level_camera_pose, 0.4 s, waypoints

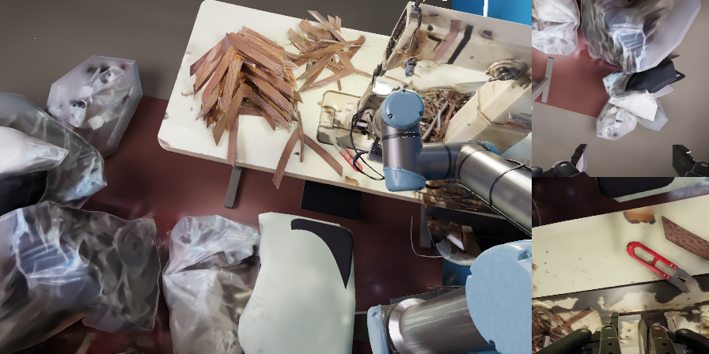R 359 884 464, 19 94 29, -93 7 37, 26. L -589 558 192, -9 89 45, -99 -3 -15, 88. Camera 981, 6 93 36, 100 -7 0
R590721366519594529407507537026 L353640298491589545401497485088

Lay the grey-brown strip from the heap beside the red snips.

R625723370535583543418505557026
